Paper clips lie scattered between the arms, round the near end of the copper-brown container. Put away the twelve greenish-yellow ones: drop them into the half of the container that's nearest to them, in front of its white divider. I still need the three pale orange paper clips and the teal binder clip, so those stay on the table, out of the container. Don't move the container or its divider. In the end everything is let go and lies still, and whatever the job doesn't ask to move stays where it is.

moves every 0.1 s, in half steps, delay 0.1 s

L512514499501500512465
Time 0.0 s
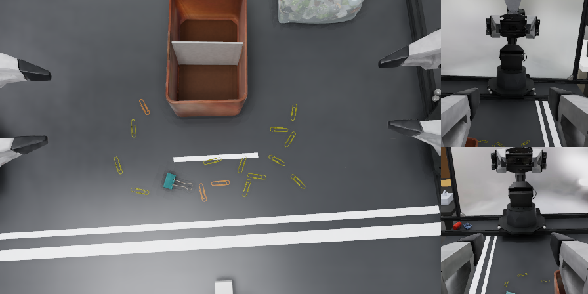C578 R542597284400493494494502600058 L461594280599491508508498400058

L526530496500502524465
L549556489503504546478
L565578484504508564500
L566600476505510580500
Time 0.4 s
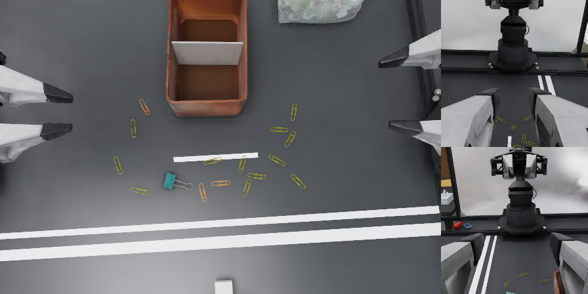C578 R542597284400493494494502600058 L468605280598517507508500400024

L558610474506512587500
L540614472508514589500
L526614472506514589500
L510612471506516587500
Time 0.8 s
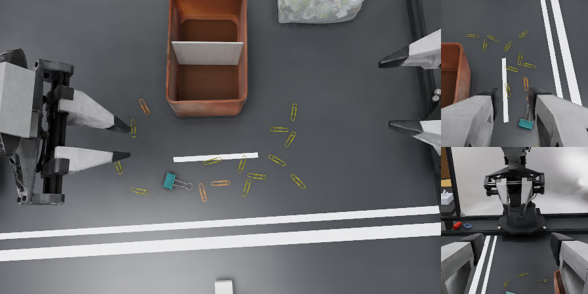C578 R542597284400493494494502600058 L475630276570572502498505400024

L498608470506516587500
L484608473506518587500
L474610472506518587500
L473602478505516570500
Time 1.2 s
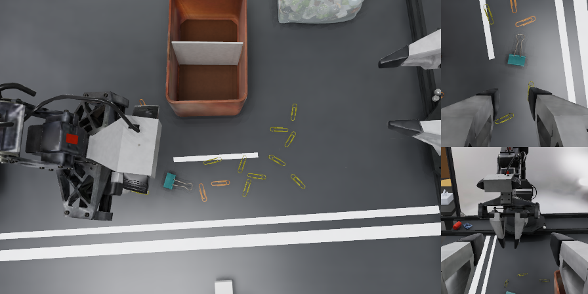C578 R542597284400493494494502600058 L472650273528596501488504401024

L473594480504514556500
L485566487502508532500
L493540490501506514500
L501512492
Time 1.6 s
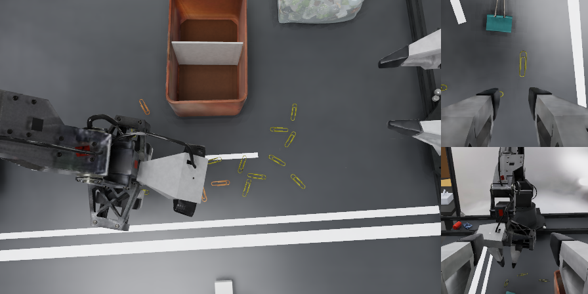C578 R542597284400493494494502600058 L468665271502600501483502401024

L505498492
L504492494
L502492494
L502492496
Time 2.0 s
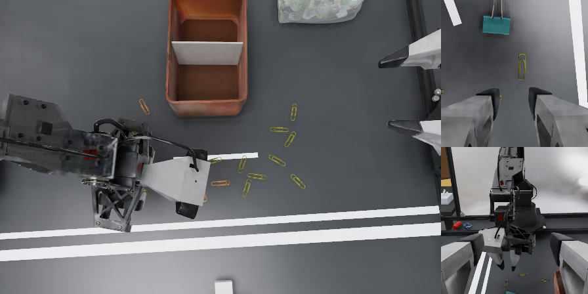C578 R542597284400493494494502600058 L468666271501600501482501402024

L504492498
L504492498
L502492498
L502494500
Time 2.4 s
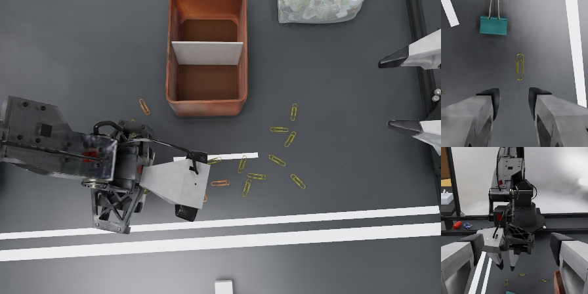C578 R542597284400493494494502600058 L468665270502600501481502402024

L504494500
L502496500
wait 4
L496522498
L493544492
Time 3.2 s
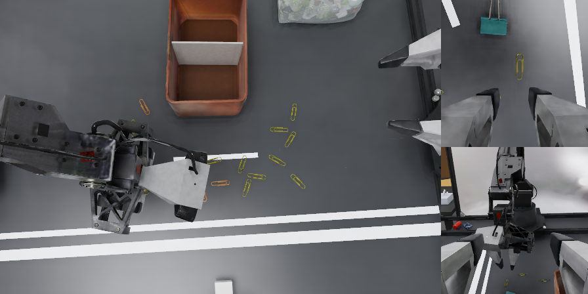C578 R542597284400493494494502600058 L469665270504600501481502402024

L485560491
L479566491
L480556495
L482548499500498506500
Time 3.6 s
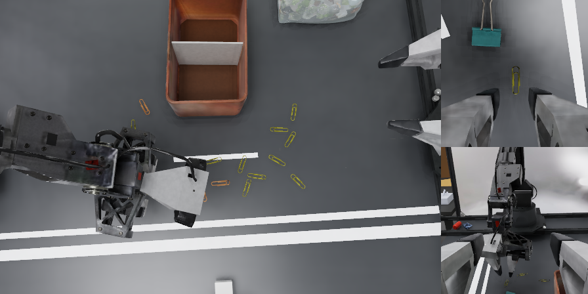C578 R542597284400493494494502600058 L469672269505600501480502402024

L484540501500496506500
L484538501500498506500
L484534501
L484530501
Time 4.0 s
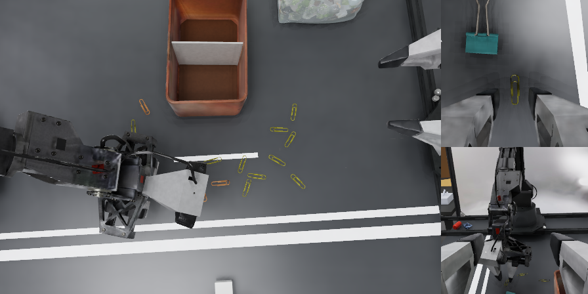C578 R542597284400493494494502600058 L469676269506600501480502402024

L482526501502498506500
L484522501502498506500
L484520501500498506500
L486516501
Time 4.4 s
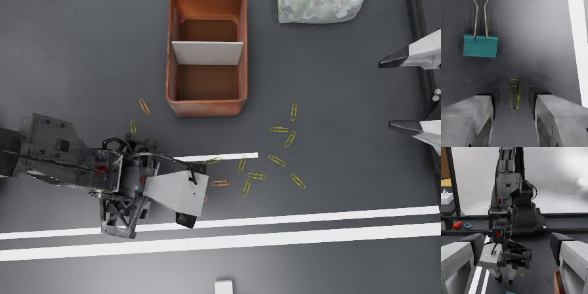C578 R542597284400493494494502600058 L469677269505600501480502402024

L484514501500498506493
L484514501500498506493
L482516503500498506488
L484512503500498506491
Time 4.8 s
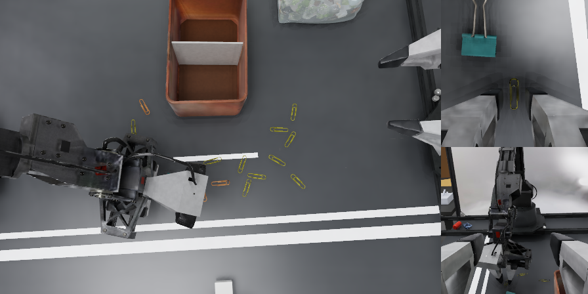C578 R542597284400493494494502600058 L468678269504600501481502402012

L492506501500498502486
L496502500502500502491
L500484502500500500495
L500468504500500500495
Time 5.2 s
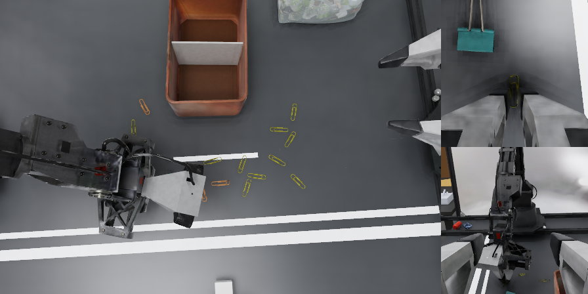C578 R542597284400493494494502600058 L466678269502600501481501402005

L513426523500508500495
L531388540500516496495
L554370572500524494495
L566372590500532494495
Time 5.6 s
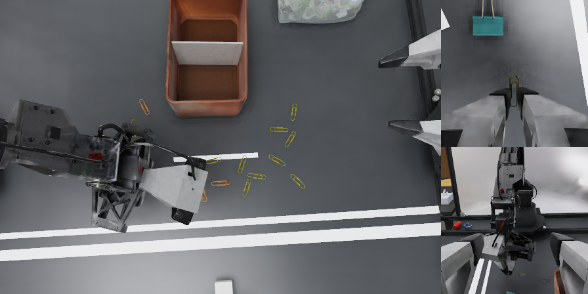C578 R542597284400493494494502600058 L470663276500600501468501405003

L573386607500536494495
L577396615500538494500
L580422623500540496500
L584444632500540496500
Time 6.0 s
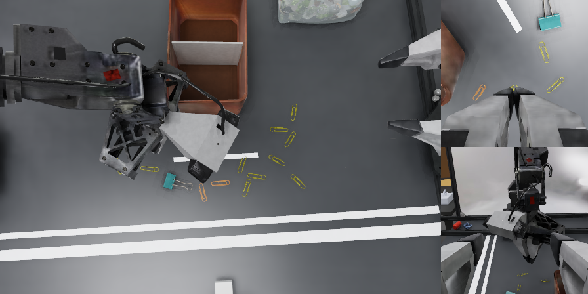C578 R542597284400493494494502600058 L481649293501600500447501415000

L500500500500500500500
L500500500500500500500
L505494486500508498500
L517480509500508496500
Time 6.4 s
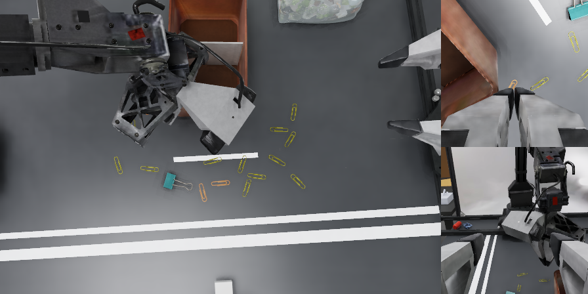C578 R542597284400493494494502600058 L483650297500600500442500419000

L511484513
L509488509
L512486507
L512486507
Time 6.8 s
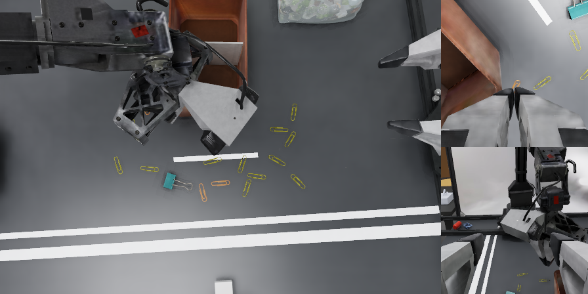C578 R542597284400493494494502600058 L484649298500600500442500419000

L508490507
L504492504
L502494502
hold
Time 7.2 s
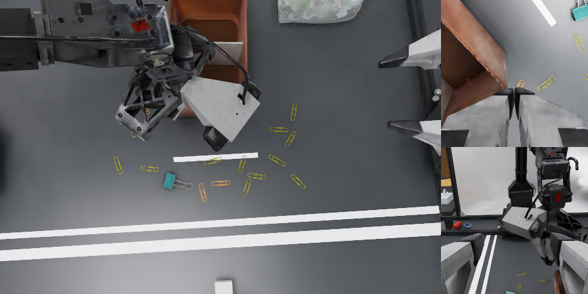C578 R542597284400493494494502600058 L484648298501600500442500419000

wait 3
L491500485500502498523
L482500471500500498523
L458516437500482500517
L440530406498464500500
L436570400498446500500
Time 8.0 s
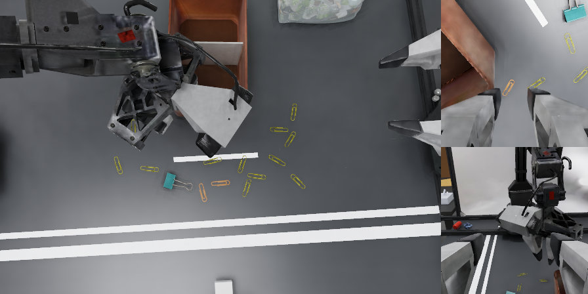C578 R542597284400493494494502600058 L478651289502600500456501410022

L442602412498434498500
L460612441498446500500
L472608466500462500500
L479588483500480504500
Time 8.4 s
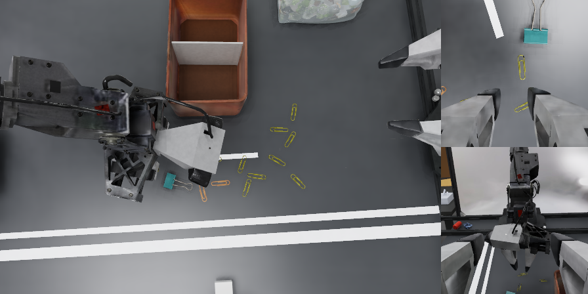C578 R542597284400493494494502600058 L473667280505600500485501401022

L483566489500492504500
L487540491
L485526491
L485518491
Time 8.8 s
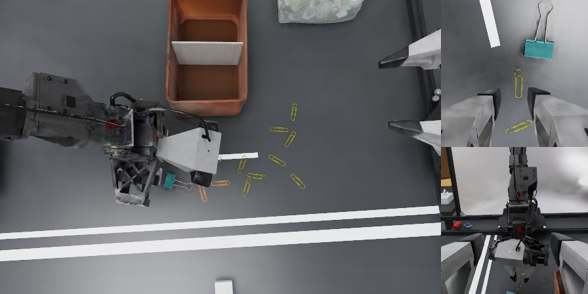C578 R542597284400493494494502600058 L473672280505600500487501401022

L484516493
L482516493
L482516493
L488512493
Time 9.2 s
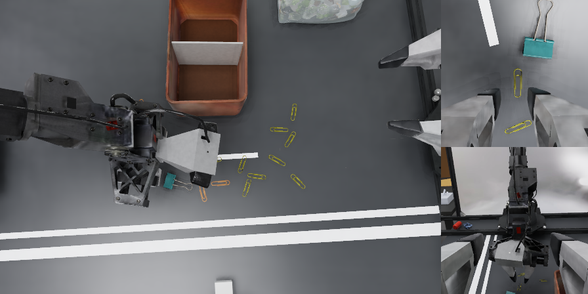C578 R542597284400493494494502600058 L472673279504600500487500401022

L492508497
L496504498
hold
hold
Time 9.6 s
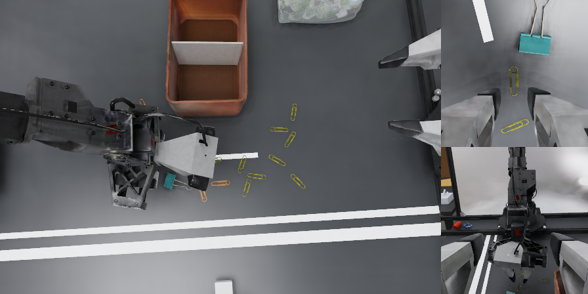C578 R542597284400493494494502600058 L471674279503600500487500401022

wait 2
L498514500
L496528498500498500500
L498532500
L500526498
L500516498
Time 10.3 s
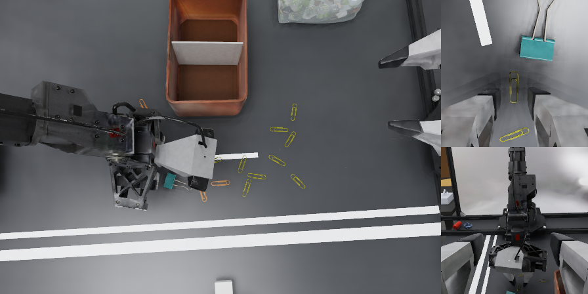C578 R542597284400493494494502600058 L471679279503600500488500401022

L498508500
L500502498500500500495
L500502500500500500495
L500502498500500500488
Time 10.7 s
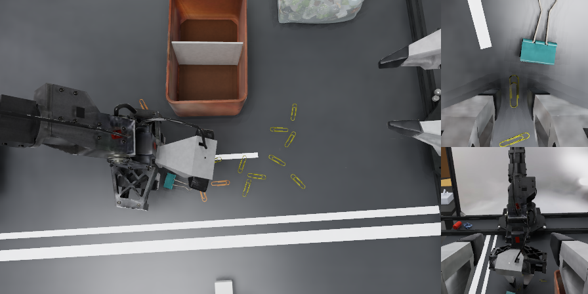C578 R542597284400493494494502600058 L471679278503600500488500401017

L500502500500500500490
L498502500500500500485
L500500504500500500490
L498482506500500500495
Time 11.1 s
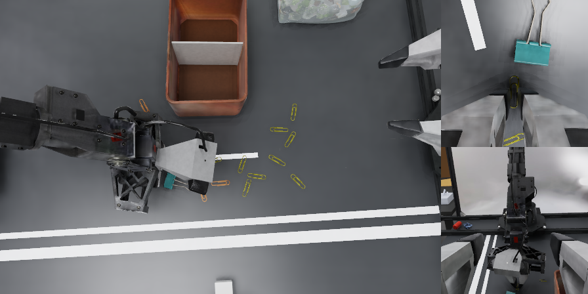C578 R542597284400493494494502600058 L471679278503600500488500401005

L500460506500500500495
L507406514500508500495
L519360523500516496495
L545344555500524494495
